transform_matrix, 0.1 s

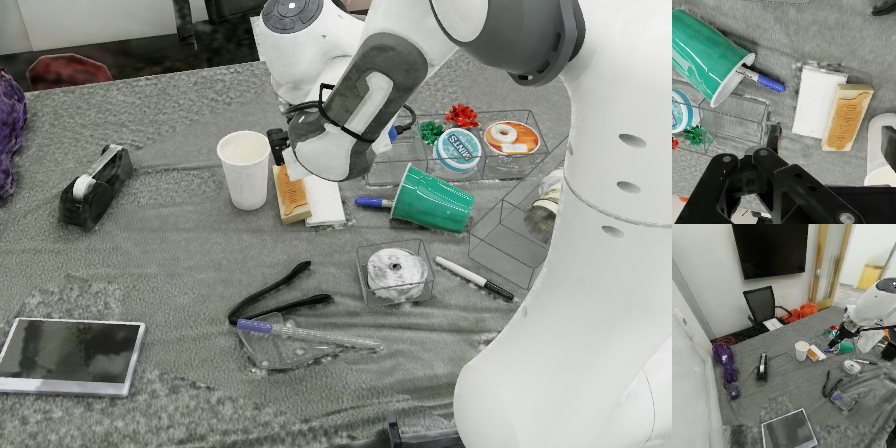R 560 101 187, 33 -19 -93, 1 98 -19, 72. Camera -289 294 924, 69 -17 -71, -24 -97 0
matrix: -0.944 0.014 0.330 0.560 -0.051 0.981 -0.187 0.101 -0.326 -0.193 -0.925 0.187; gripper: 0.072

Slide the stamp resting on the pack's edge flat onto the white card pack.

matrix: -0.921 0.047 0.386 0.582 -0.032 0.981 -0.194 0.129 -0.388 -0.191 -0.902 0.159
